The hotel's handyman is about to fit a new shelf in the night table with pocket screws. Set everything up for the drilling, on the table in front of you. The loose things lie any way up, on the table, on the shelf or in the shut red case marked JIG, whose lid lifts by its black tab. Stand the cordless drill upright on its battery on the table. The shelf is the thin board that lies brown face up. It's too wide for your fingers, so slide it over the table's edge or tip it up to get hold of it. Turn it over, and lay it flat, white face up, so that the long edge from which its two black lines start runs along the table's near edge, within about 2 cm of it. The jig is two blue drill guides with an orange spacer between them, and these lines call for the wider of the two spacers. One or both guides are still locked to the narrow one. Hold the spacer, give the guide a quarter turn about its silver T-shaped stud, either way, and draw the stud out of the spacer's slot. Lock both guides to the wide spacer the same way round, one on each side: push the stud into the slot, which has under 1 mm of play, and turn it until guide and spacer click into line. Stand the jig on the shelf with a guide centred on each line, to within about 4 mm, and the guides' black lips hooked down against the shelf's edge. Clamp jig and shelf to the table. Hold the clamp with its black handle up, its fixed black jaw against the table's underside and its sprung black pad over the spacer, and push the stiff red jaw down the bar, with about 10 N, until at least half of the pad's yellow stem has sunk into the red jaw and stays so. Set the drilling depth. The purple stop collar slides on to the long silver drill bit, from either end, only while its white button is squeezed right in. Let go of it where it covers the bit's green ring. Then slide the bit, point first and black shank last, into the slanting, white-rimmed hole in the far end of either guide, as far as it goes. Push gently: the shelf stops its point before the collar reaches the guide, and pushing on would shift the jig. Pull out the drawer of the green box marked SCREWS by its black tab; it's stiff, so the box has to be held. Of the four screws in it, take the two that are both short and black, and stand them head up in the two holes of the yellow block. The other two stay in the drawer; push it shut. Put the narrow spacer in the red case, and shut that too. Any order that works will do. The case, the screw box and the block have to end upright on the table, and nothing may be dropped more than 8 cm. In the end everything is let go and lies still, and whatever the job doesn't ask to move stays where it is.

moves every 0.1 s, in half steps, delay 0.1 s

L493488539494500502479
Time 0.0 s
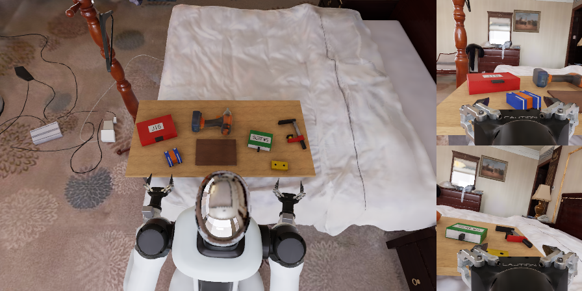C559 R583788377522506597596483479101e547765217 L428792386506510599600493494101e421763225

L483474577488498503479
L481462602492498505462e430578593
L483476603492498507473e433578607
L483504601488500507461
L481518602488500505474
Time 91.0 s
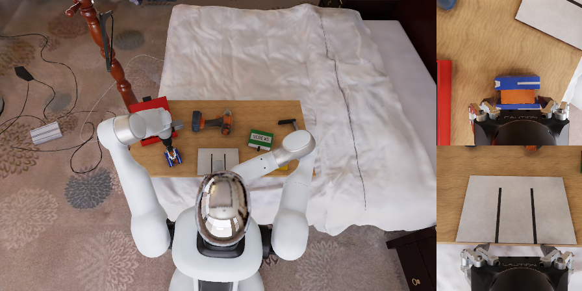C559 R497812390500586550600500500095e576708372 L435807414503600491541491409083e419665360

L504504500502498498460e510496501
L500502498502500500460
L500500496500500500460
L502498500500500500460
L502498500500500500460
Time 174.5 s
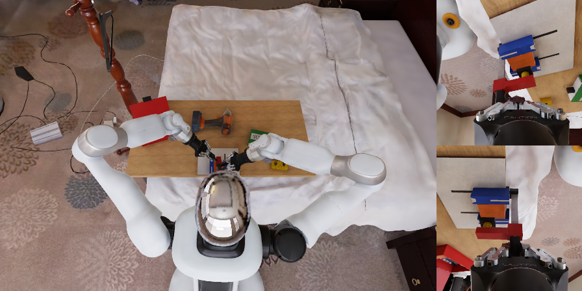C559 R496781384430571499500499400020e620695337 L496779393567570476534500594000e396676354

R498494498 L506530494
R496494496 L502528496
R496494496 L500530498
R496494498 L498532498e515504513
R496492498 L496536498e515504515
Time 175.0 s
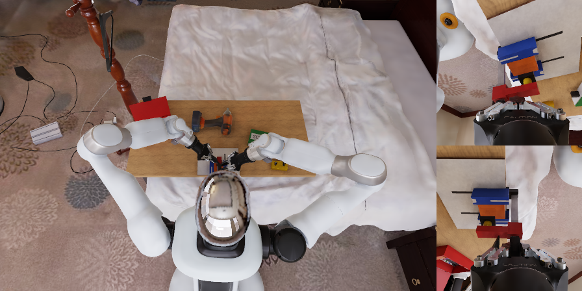C559 R497781384430572499500499400020e620695337 L498785392567570476534499594000e398678357

R496492498 L494536500
R496494500 L494536500
R496496500 L494536500
R496496500 L494536500
R496496500 L494536500
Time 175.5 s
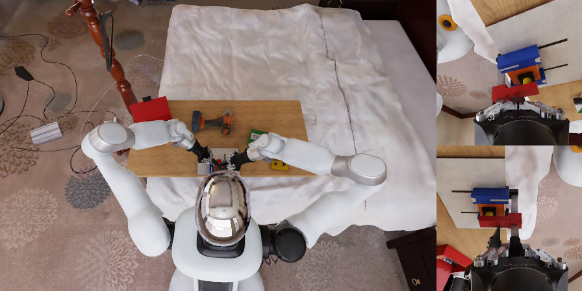C559 R497781384430571499500499400020e620694337 L498792392568570476534499594000e400681360

R496496500 L494538500
R498496500 L494528500
R498496500 L492520501
R498496500 L492514501
R498496500 L492514501
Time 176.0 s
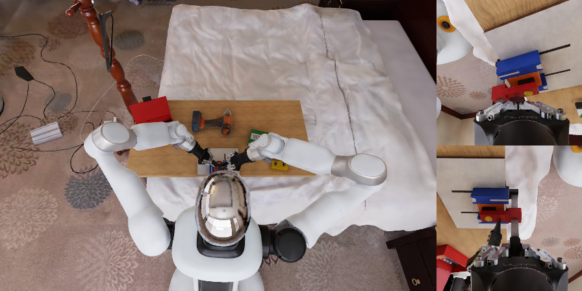C559 R497781384430571499500499400020e620694337 L499795392568569476534499594000e401682361

R498496500 L492514501
R498496500 L492514501
R498496500 L492514501
R498496500 L492514501
R498496500 L492514501
L492514501
L492514501
L492514501
L492514501
L486500503
L480488503
R498498500502500502527 L476476508
R498498500502500502527 L483466509
R510512501500502496523 L490480507
R522536499495504490507 L496494504
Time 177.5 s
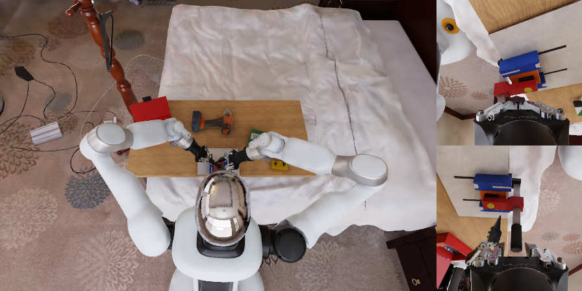C559 R493775384427568500502502400039e620694336 L495791393567570475535500594000e399680359

R516526499496504494500
R508516499
R506510500
R504504500
hold
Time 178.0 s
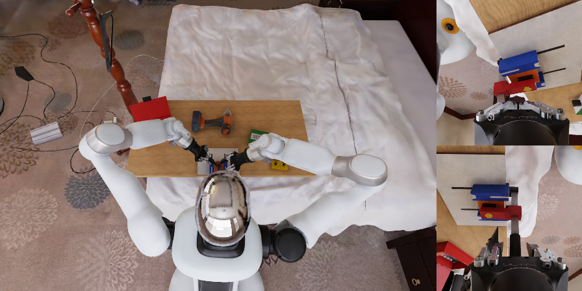C559 R496779384429570500500500400045e620695337 L495790393567570476534500594000e399680358

hold
hold
L473488516500496504514
L448476534503492508505
L428482563507484516500
L421498574507480522500
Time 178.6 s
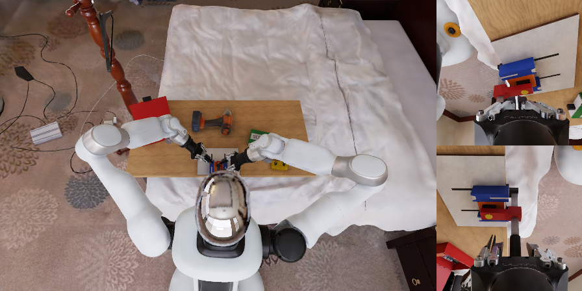C559 R496780384429571500500500400045e620695336 L488788398565573479530501595004e397678356

L417506578510478523505
L415506580510478523507e517468491
L417506578510478523507e526468496
L415506578510478525505
L417506578510478523500
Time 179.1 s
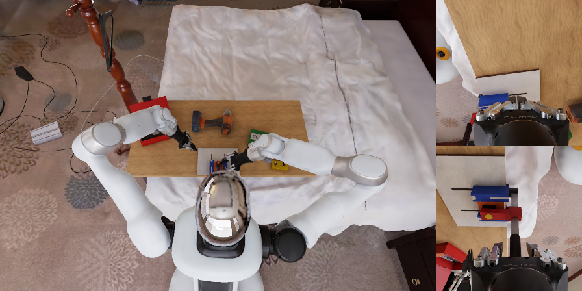C559 R496780384429571500500500400045e620695336 L467790416550586495511499599005e400671353

L417506580510478523500
L415506578510478525500
L415506578508478526500
L417508578508480524506e542494521
L417508578510478523506e544498525
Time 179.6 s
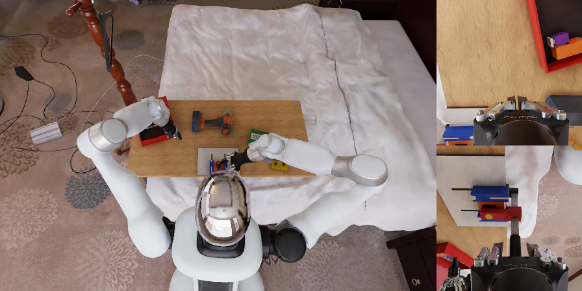C559 R496780384429571500500500400045e620695336 L448792433532594509494493600006e404669355

L413508576510478525507
L415508576508478526500
L417508578508478524500
L419508578510480523500
L415508578510478523500e545530539
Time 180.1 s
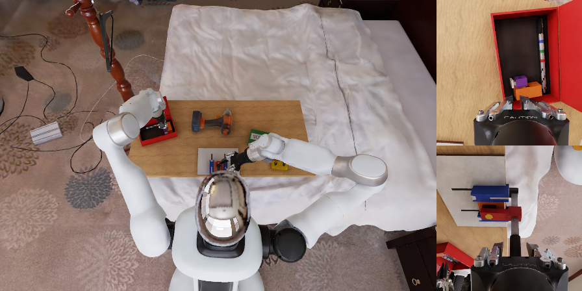C559 R496780384429571500500500400045e620695336 L427794452509598519477483596014e413671362

L417508578508478524500e547538541
L447502550505488516500
L483500519502496506500
hold
hold
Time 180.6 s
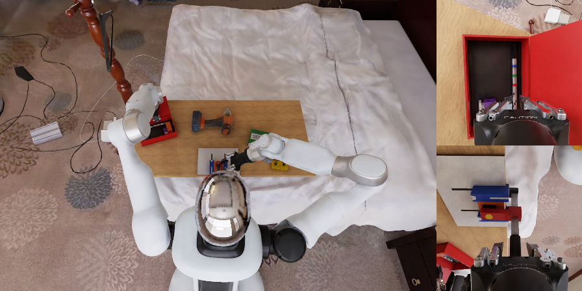C559 R496780384429571500500500400045e620695336 L412795465492597524467475591015e420678369

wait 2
L498524506500502500507
L497548510500502500507
L497558508500500500506
L499550510
L499538510
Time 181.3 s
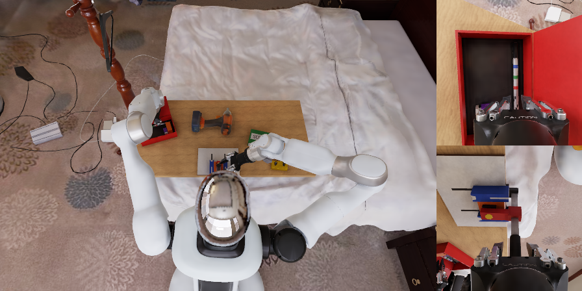C559 R496780384429571500500500400045e620695336 L411804467492597524468474591022e421683372

L497532510
L499518508
L500510506
L502510498498502500478
L502510496498502500478
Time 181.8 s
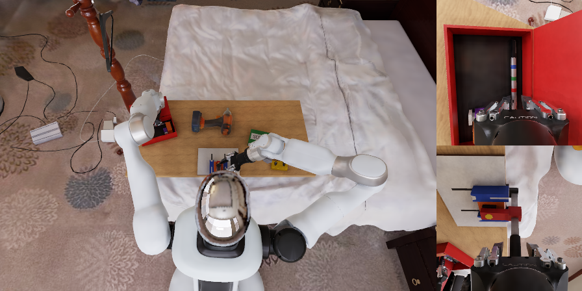C559 R496780384429571500500500400045e620695336 L411808469492596525468474591018e421688374

L502506496498500500486
L500504496500500500491
L500504496500500500491
L502504494498500500491
L502504494
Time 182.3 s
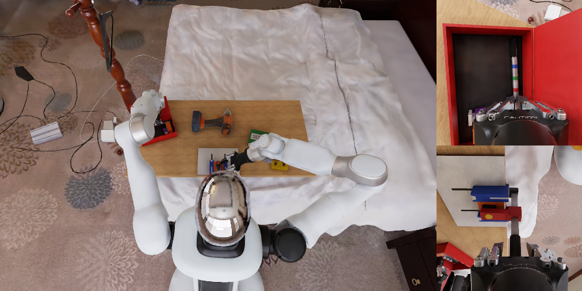C559 R496780384429571500500500400045e620695336 L411809469492596525468474591010e421688374

L500504496
L500504498
L500504498
L500504498
L500504498
L500504498
L500504498
L500504498
L500504498
L500504498
L500504498
L500504498
R520480501 L503472490
R542458501 L507440482
R543442517498504500500 L512414475504504500491
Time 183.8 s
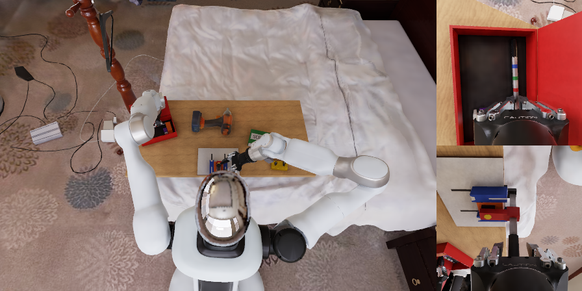C559 R499777383429571499500499400045e621694335 L412807467492597523468476591010e421685372

R532438528492508503500 L516408471506506500491
R492442559480518505500 L532430438506514502491
R459448583470526508500 L546444417508522503491
R442466592466528508495 L561456400506526502491
R442480596464532508495 L563458399506526502491
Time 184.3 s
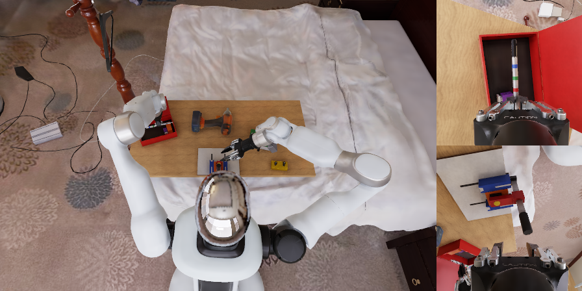C559 R498764394426567497487480403045e618691337 L419790453493595529479470593010e419665359

R442496596462532509494e429490575 L568460403508530501491
R440504596462532509500e423490573 L570460407510532501491
R446524598462530507495 L576464411510532503491
R446532594462530507500 L580464414510534503491
R448548590464530506500 L591468420510540503491
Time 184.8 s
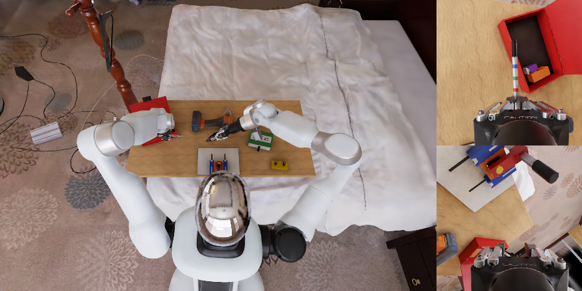C559 R482763416419559496465447423038e601690355 L436781430500593537505463593010e417649340

R448550586466528508500e416524560 L593470428512542503491
R469536552480516505500e438500536 L602476437514544505491
R498520524498506498500 L607480445514546505491
R505500510 L614490462516548505491
R500498504 L617496478516550503491
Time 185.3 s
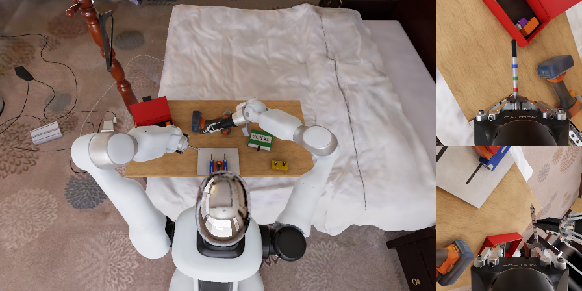C559 R474771429416555498457432440036e588694364 L461776415512588545541454579010e421642330

Re482476501 L618512500514550505491e519516543
Re478470501 L614520520514548505491e520528565
L572510521510528501491
L525496514506508500491
L503492512
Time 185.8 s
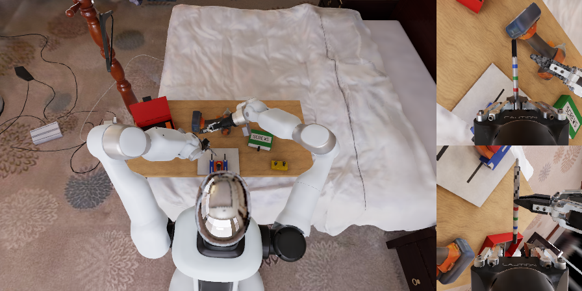C559 R474771429417555498457433440036e586691364 L484780414525585547566449555010e426644339

L503492510
L503492508
L503492508
L503492508
L500494506
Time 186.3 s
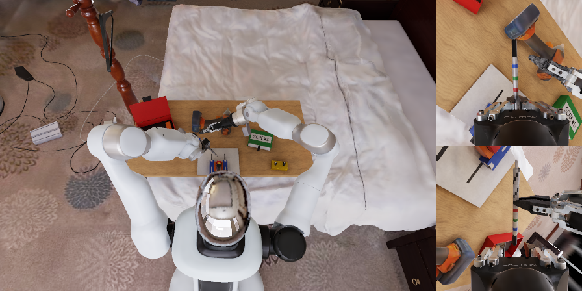C559 R474771429416555498457433440036e586691364 L484780415525584548566449555010e426644339

L500496504
hold
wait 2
R482512497502498502500
R464524496
R461530493
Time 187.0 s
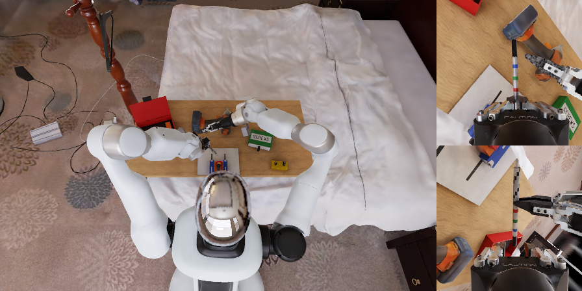C559 R472772429416554499458433439036e585691365 L484779415526584548566448554010e426644338

R466524496500498502500
R480514501e479502509
R490510501e482496505
R500504502500500498464
R500500502500500500464
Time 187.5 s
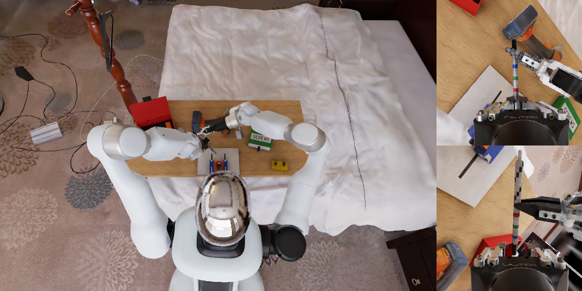C559 R466776428416554497459433438031e580693368 L484779415526584548566448554010e426644338

R500500500500500500475
R500502500500500500491
R500502500500500500491
R500502500500500500491
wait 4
L500500500498500498523
L500500500498500498523
L500500500500500500519
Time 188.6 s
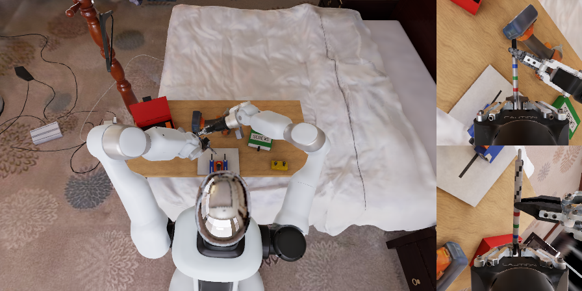C559 R466776429416554497459433438010e580693368 L484779415526584548566448555019e426644338

L500502498500500500506
L502502498
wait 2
L493484486
L488464477
L484450473
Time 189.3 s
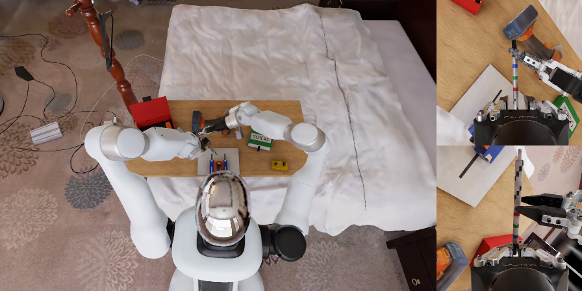C559 R466776428416554497459433438010e580693368 L484777414526584548566448555031e425644336

L484452473e454488445
L491472485e464498470
L500488496
hold
hold
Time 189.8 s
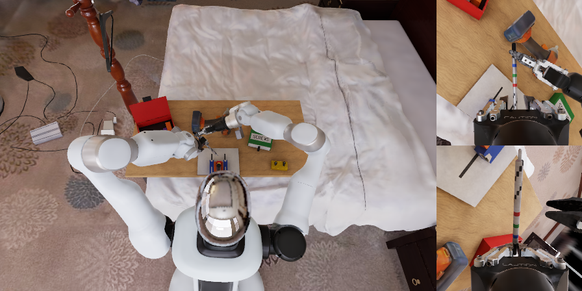C559 R466776429416554497459433438010e580693368 L481770410526584548566448555031e419641328

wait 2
L457494485488480495500
L414488470475460490500
L393494489471452484506
L392504509469450484506
L392514539471450486507e481514515
L400520559473454486500e493518539
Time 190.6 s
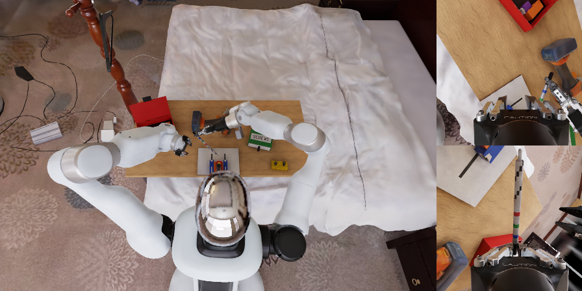C559 R466776429416554498459433438010e580693368 L462770406521591536540458582036e408643321

L405532571475456488500
L411536580477458490500
L419538584479462489500
L424540589481464491500
L428542595483468491506
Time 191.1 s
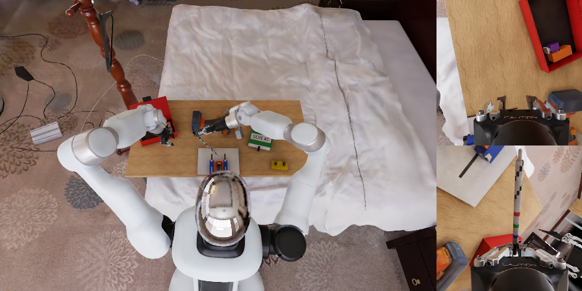C559 R466776429416554498459433438010e580693368 L439779422521596520500479598040e406653337

L436542599483470493506
L441544602485472493505
L445544604487474493500
L447546604488476495500
L449544606488476495500e538612590
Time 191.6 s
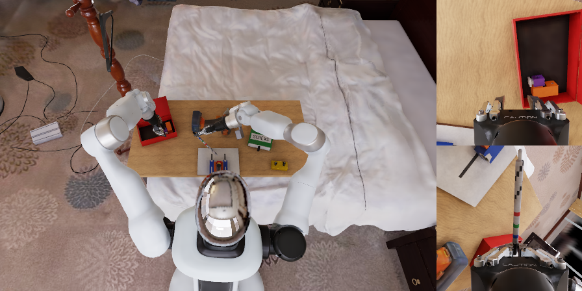C559 R466776429416554498459433438010e580693368 L425791444524597510475496597046e407671358

L469524570496486498500e530570556
L480506535
L497496510
L500498504
hold
